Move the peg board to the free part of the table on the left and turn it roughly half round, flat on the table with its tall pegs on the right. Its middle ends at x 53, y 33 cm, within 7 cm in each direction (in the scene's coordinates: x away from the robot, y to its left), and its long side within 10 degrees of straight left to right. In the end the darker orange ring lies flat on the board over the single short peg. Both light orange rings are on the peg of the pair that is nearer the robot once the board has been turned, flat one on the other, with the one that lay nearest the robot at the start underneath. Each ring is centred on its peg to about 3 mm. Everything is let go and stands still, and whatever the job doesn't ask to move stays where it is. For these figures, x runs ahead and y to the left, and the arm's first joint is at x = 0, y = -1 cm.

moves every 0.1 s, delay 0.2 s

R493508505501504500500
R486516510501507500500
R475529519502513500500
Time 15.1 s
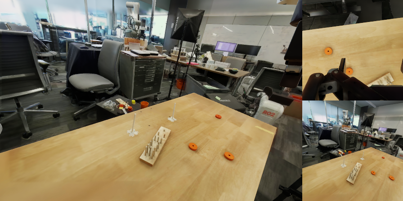C527 R574516307504599484415495447088e670423254

R467540525503518500500
R457551533504523500500
R451558539504526499500
R445562544504529498500
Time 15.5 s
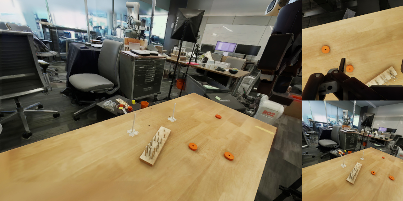C527 R567525312500599486408494460088e663424260

R440564547504530498500
R436565549504531498500
R435566549504532498500
R434566548504532498500
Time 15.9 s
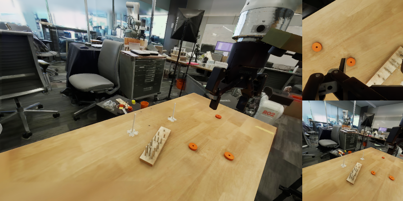C527 R553544324498600492401497488088e649428275

R433566548504531498500
R437561545504529498500
R441557543504527497500
R449547537504523497500
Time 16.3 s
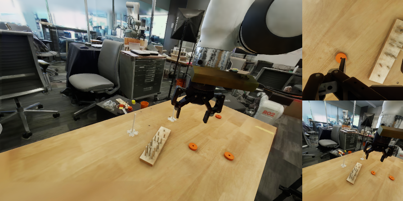C527 R537563336497600495402498519088e632439289

R455539533504519498500
R465527526504514498500
R474518522503511498500
R483508516503507498500
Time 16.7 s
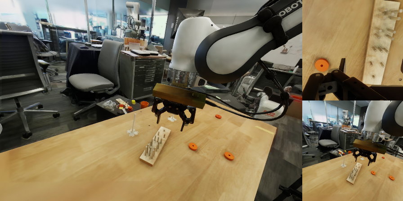C527 R525577343498600498408499539088e619452297

R491502511502504498500
R495498508502502498500
R498497506502502498500
R499497505502501497500
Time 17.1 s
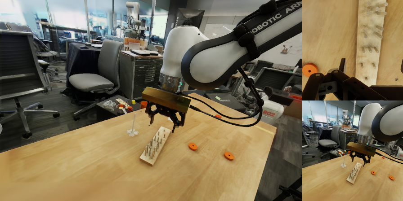C527 R521580346498600498410499543088e616457298

R500498504501501497500
R499499503
R499500503
R500501502
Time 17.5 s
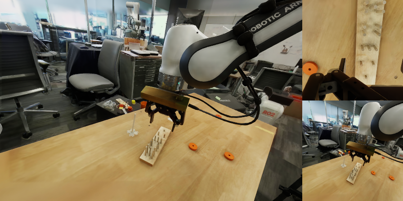C527 R521579347500600499410500544088e615457298

hold
hold
hold
hold
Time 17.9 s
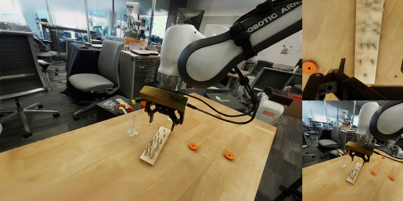C527 R521579348500600500410500544088e614458298

hold
R499508497500500500491
R498517494500500500491
R496532492500500500492
R495543493
R494547497
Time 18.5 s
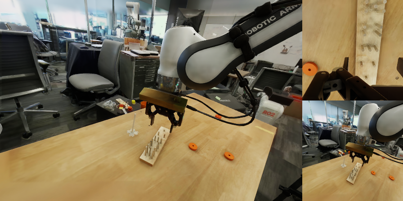C527 R521582346502600499410502544078e613460298

R494546500
R494536503502501503500
R493526504502501503500
R493514504502500503500
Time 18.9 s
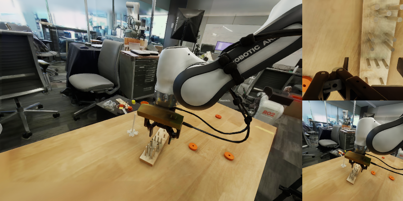C527 R522596344502600499410503544078e610465299

R494505503
R494501503
R495499503
R496500503
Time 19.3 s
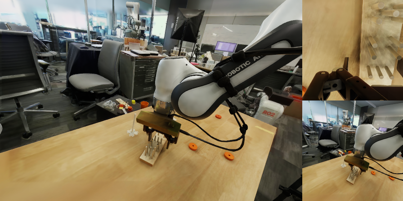C527 R521599344502600499410502544078e609468300

R497500502
R498501502501500502460
R499502500500500501460
R501502500500500500460
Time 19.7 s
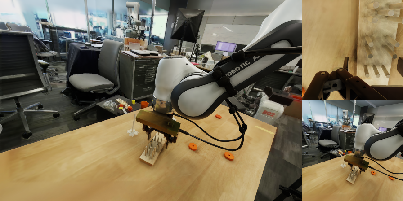C527 R520599345500600500410500544076e608468300

R501501499500500500460
R501500499500500500460
R501500499500500500460
R501500499500500500460
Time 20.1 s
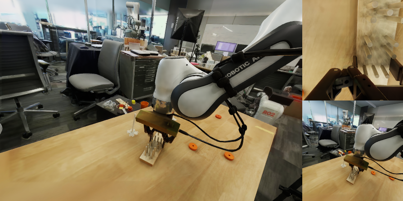C527 R520599345500600500410500544054e608468300

R501488499500500500460
R501476499
R502468497500494500490
R503463494500487500490
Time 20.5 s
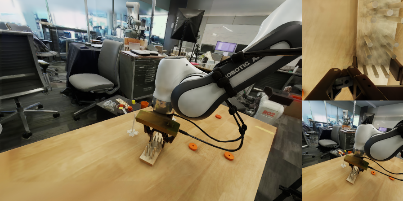C527 R519599345500600500410500544054e609468300

R507467488499478499490
R511474483498471498490
R513482479498464497490
R515488478498460497490
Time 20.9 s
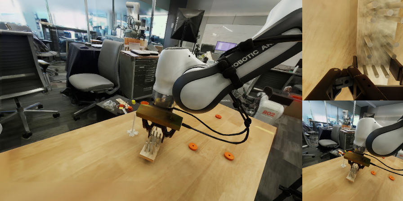C527 R517591344498600502404497529054e610464299

R515491478498455497490
R515491478497453498490
R514490479498451499490
R513490480498450499490
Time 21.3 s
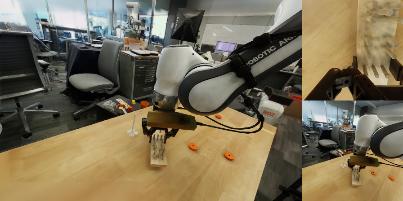C527 R519591338500600502401500488054e612462299

R512490480498450500490
R511490479498450500490
R511490480499450500490
R511490480499449500490
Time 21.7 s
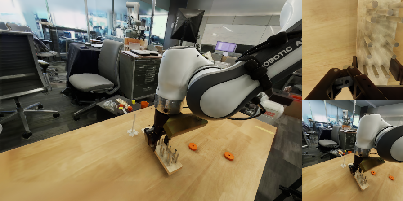C527 R521591332501600501418501443054e614460300

R510490481499449501490
R510490481499450501490
R510490482499450501490
R511490483499450500490
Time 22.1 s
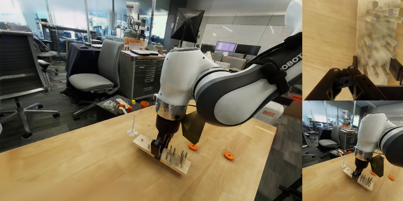C527 R522592326501600500456500410054e616459302

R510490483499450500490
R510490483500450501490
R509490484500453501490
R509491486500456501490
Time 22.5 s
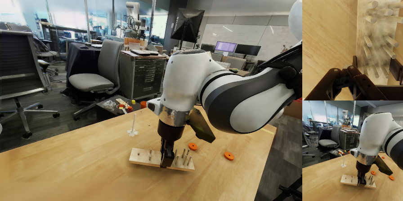C527 R523592320501600500504500400054e618458303

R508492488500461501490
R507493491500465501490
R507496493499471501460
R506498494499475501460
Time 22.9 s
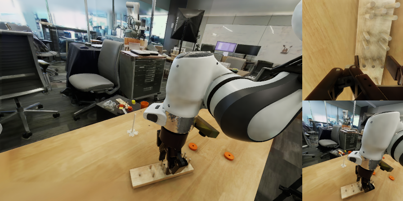C527 R525593315501600500543500410042e619458305

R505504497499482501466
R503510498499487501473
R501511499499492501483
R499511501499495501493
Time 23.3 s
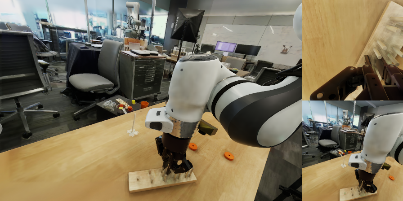C527 R526595313501600501559500419007e620458305

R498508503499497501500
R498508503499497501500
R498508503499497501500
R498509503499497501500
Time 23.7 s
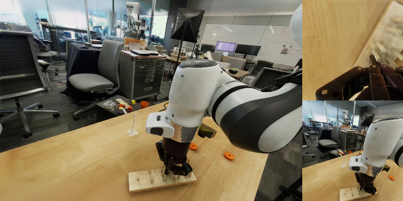C527 R526596313501600501561500421000e619459306

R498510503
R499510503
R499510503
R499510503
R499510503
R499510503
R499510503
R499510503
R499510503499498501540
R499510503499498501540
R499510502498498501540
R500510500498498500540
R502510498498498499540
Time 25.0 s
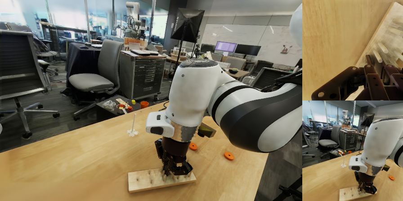C527 R526596314500600502562501421022e619459306

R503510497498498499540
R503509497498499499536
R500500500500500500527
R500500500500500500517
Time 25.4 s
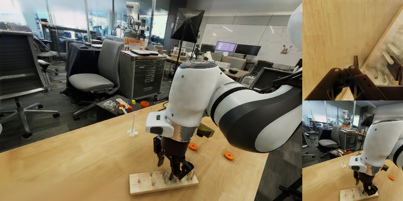C527 R525597314499600501562501422061e619460306

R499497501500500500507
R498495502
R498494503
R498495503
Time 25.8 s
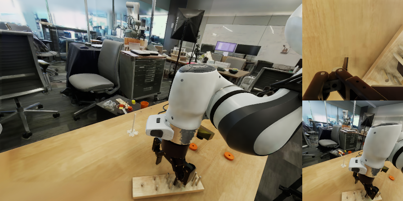C527 R526599313500600500562500422079e619461307

R498485503
R498475503
R498464503
R498453504
R500446503500502500500
R503443502500503499500
R507449498500509498500
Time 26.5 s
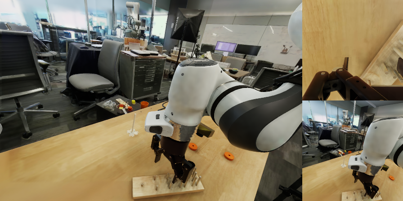C527 R524593313498600500562501421079e620458306

R509456493500514498500
R511465488500521498500
R512470484500526498500
R512474483500527498500
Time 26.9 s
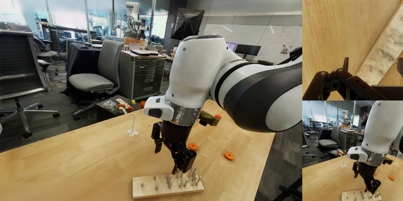C527 R523584312498600500553501415079e623453303

R510476484501527498500
R509477487501524499500
R509478490502521499500
R508480494502516499500
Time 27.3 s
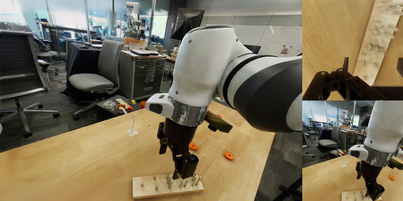C527 R524582307499600499531499405079e623451300

R507481497502513499500
R506482499501509500500
R506482500501506500500
R506483500501504500500
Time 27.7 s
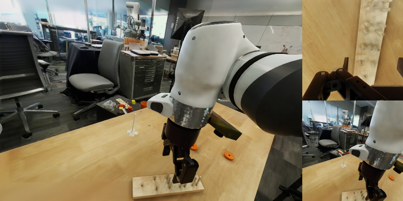C527 R525581305500600499520499402079e623449298

R505483500501504500500
R505483500501504500500
R504484501502503500500
R504488501
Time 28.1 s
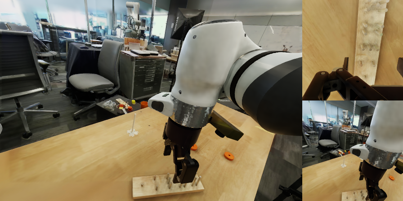C527 R525579305500600499517499402079e624448297

R503493500
R502498499
R501502500
R500504500
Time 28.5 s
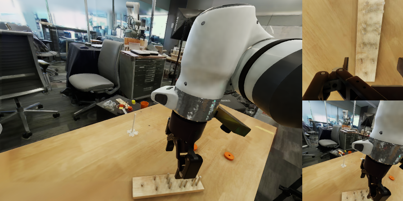C527 R526576305499600501516501401079e625445295

R499503501
R498503500
R497502499
R497502499
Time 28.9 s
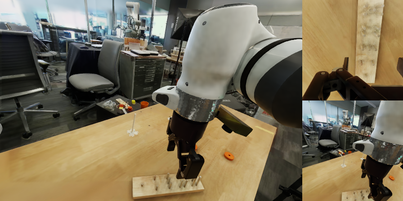C527 R527576306500600501516501401079e626445294

R497502499
R497502500
R497501500
R496501500
R496500501
R497500501
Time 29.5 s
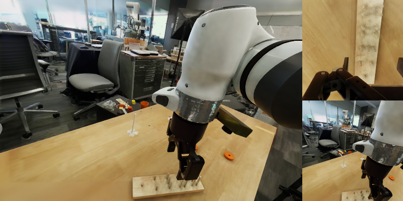C527 R527576305500600501516501401079e625445295

R498500500
hold
hold
hold
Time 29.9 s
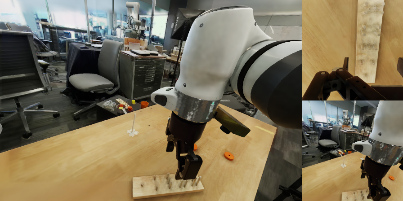C527 R526577305500600500515501401079e625446295

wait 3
R502509501
R504519501
R505535502
R505548503
R502553502
R499552501
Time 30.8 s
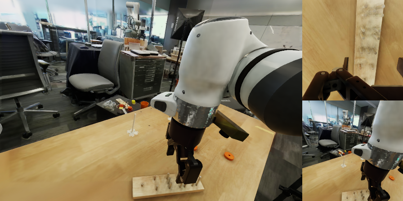C527 R528583305502600500517500401079e623449297

R497541501500502502500
R494530502501502503500
R493517503501502503500
R493507504502502503500
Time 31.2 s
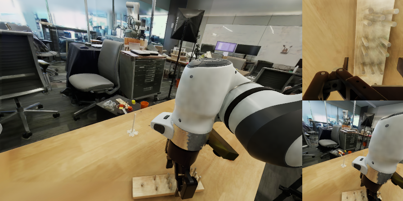C527 R529597305502600499517498401079e618455300

R494502503502502503500
R495500504502502503500
R496500503502501502500
R497501503502501502500
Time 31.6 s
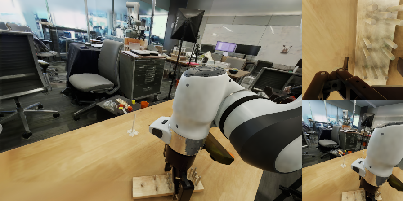C527 R528598305502600499516498401079e617457300

R497501502502501502460
R498501501501501502460
R500501500500501501460
R502500500500500500460
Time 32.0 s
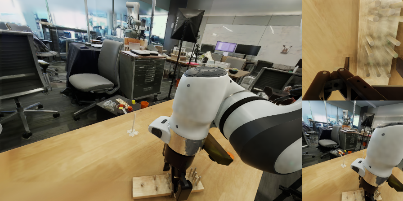C527 R527599306500600500515500401065e616457300

R503500500500500500460
R503500500500500500460
R503500500500500500460
R503500500500500500460
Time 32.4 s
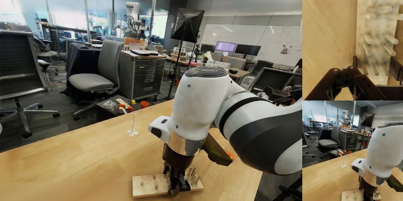C527 R527599306500600500515500401054e616457300

R503500500
R503500500
R503500500
R503500500
R503500500
R503500500
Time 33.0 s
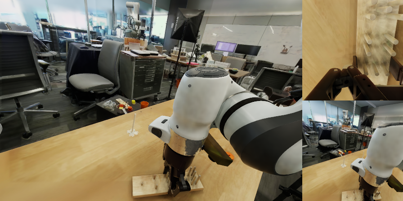C527 R527599306499600500515501401054e616457300

R503500500
R502500500
R502490500500499499490
R502480500
R500478504500492499490
R498477507500486499490
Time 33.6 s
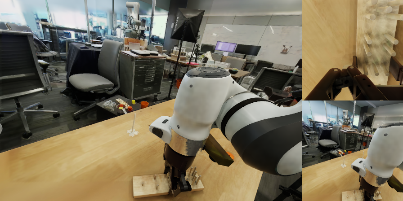C527 R528598306499600501515501401054e617456300

R496481511499479499490
R496487513499474499490
R494491515499472499490
R492493515499471499490
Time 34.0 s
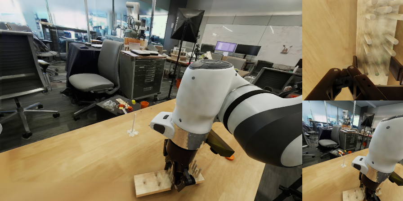C527 R528595308500600501530501405054e619455300

R489495513499474500490
R487497511499477500490
R486501508498482500490
R485505507498485500490
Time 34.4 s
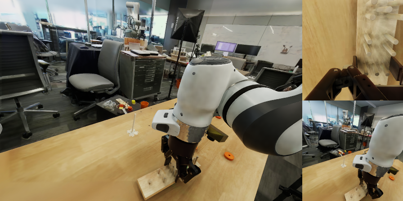C527 R530594312500600502553502415054e621455303

R485507505498490500490
R485508503498494500490
R485506502498496500490
R485504503498497500490
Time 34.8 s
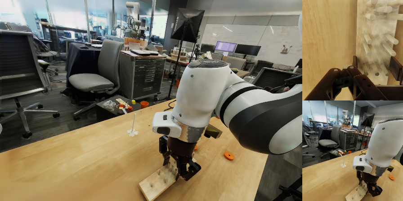C527 R530597313500600502561501421054e621457304

R485502503499497501490
R485501504
R485500504
R485501503
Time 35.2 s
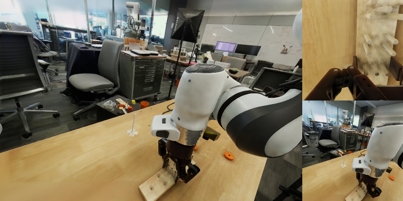C527 R530598313501600501561501421054e620458305

R485501503
R485501503
R485501503
R485501503
R487500503
R490500501
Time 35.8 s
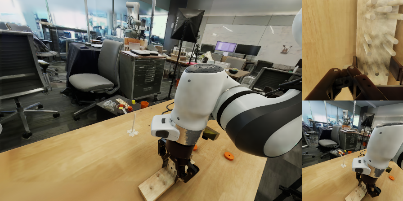C527 R529598313500600501562501422054e620459305

R494499500499499499525
R498499499499500499525
R500499499499500499525
R502499499500500499517
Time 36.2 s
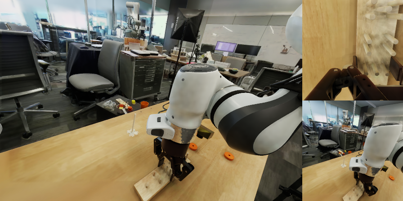C527 R525599314499600501563501423061e619461306

R503498499500500499508
R503498499
R502498499
R502498499
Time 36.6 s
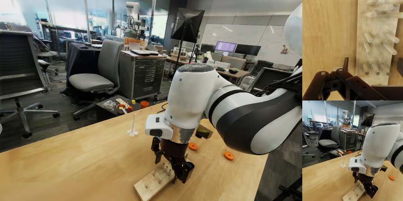C527 R526599314500600501563500423078e618461306

R502498499
R502498499
R502498499
R502498499
R502498499
R502498499
R502498500
R502498500
R502499500
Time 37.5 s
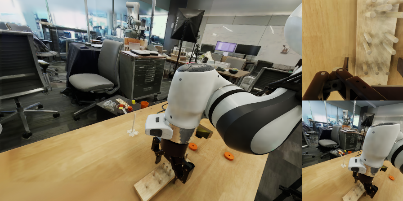C527 R526598314500600500563500422078e619461306

R502500500
R502500500
hold
hold
